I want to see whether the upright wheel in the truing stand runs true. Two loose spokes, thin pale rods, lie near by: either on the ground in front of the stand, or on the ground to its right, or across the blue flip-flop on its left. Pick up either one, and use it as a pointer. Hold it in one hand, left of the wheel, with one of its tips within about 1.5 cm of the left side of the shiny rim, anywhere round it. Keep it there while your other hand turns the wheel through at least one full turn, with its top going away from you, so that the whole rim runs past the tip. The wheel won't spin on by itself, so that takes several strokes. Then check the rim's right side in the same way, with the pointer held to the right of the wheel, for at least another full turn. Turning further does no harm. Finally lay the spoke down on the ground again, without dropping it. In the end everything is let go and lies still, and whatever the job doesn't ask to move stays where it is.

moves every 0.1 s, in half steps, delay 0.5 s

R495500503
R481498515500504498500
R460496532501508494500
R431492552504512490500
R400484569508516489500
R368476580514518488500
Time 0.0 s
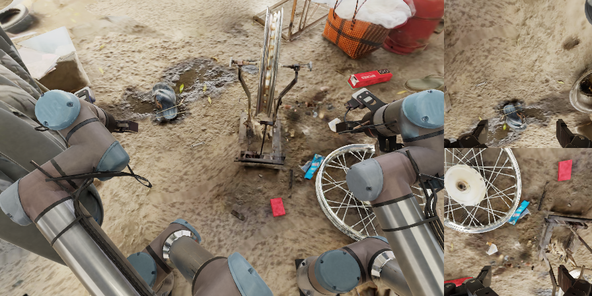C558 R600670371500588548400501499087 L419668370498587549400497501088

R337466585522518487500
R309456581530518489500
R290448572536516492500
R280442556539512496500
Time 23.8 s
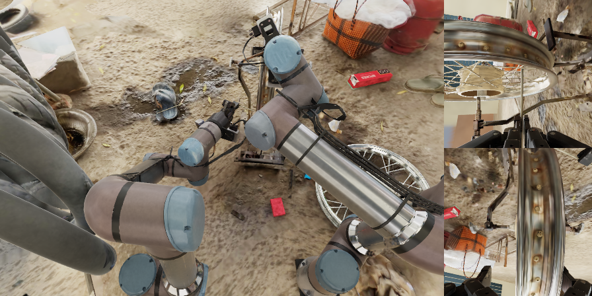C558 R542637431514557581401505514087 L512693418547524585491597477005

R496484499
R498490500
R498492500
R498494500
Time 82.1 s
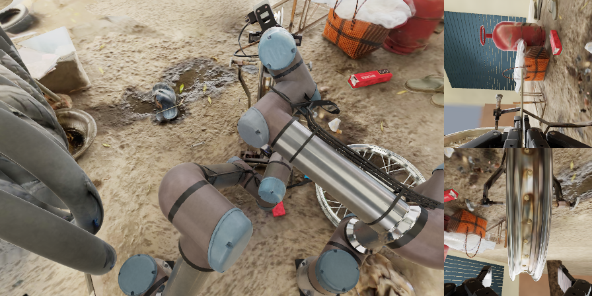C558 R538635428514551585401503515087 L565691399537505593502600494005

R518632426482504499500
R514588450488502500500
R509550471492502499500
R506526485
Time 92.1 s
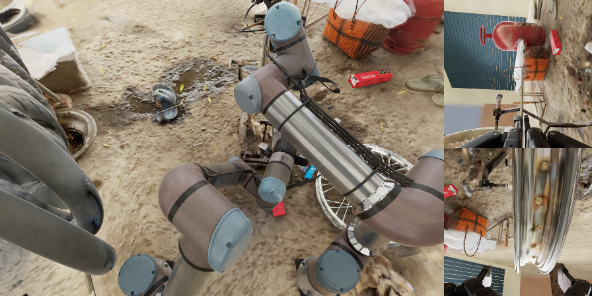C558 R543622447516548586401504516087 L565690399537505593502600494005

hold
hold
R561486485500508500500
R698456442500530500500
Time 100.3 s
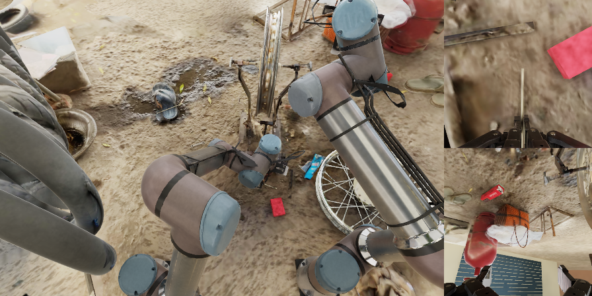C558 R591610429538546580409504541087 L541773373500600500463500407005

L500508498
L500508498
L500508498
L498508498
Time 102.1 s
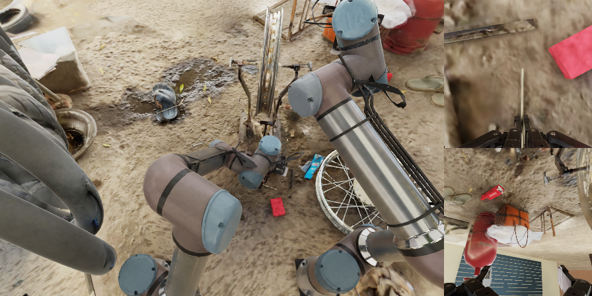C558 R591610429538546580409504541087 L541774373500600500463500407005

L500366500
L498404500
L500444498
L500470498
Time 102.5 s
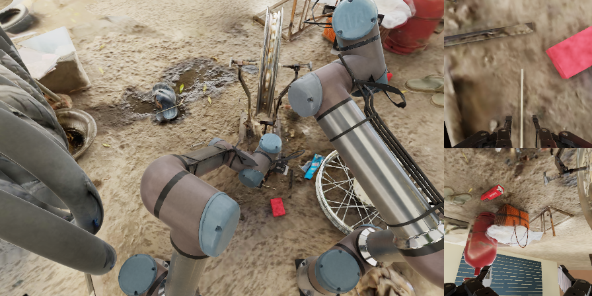C558 R591610429538546580409504541087 L541768373500600499463499407030

L500484498
L500492498
L500494500
L500496500
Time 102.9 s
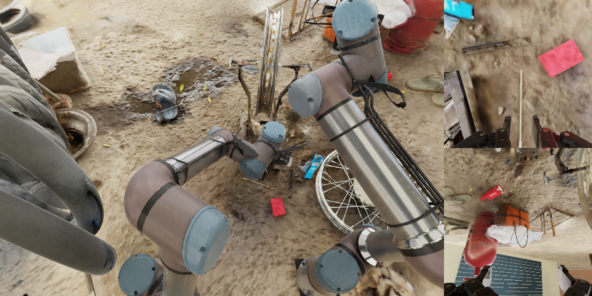C558 R591610429538546580409504541087 L541753373500600500463500407030

hold
hold
hold
hold
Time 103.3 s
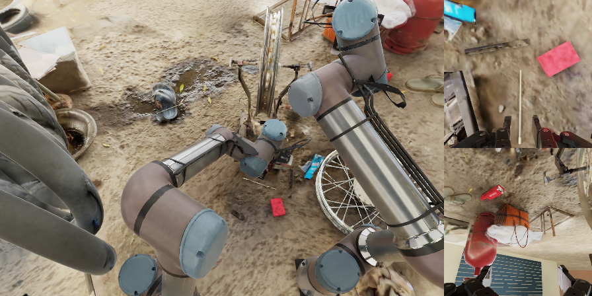C558 R591610429538546580409504541087 L541751373500600500463500407030

hold
hold
hold
hold
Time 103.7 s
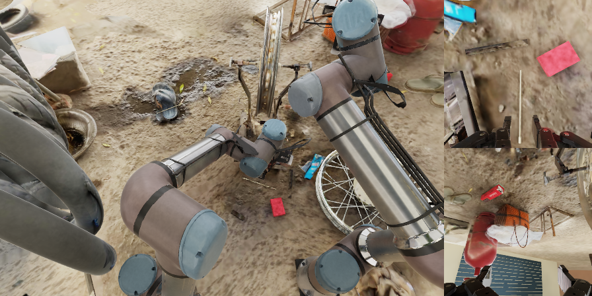C558 R591610429538546580409504541087 L541751373500600500463500407030

hold
hold
hold
hold
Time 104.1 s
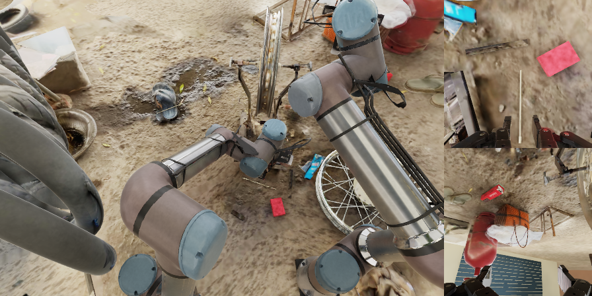C558 R591610429538546580409504541087 L541751373500600500463500407030

hold
hold
hold
hold
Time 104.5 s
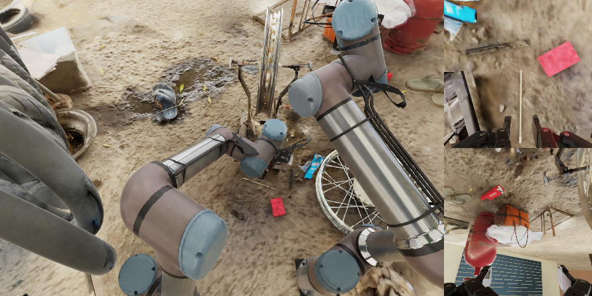C558 R591610429538546580409504541087 L541751373500600500463500407030

done
